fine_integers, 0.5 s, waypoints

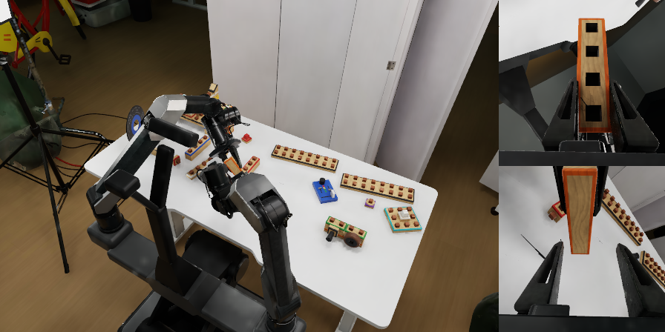R 259 -30 154, 86 29 -42, 50 -64 59, 54. L 310 17 143, -36 -77 -52, 51 -63 59, 31. Camera -457 -517 1042, 61 38 -69, 53 -85 0
25933,-3006,15436,21655,12217,15607,5391,30970,1686,14252,21707,4100,-7291,3117

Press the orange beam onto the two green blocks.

25624,-1954,15157,21524,12403,15912,5370,31145,1799,14355,21666,4121,-7252,0
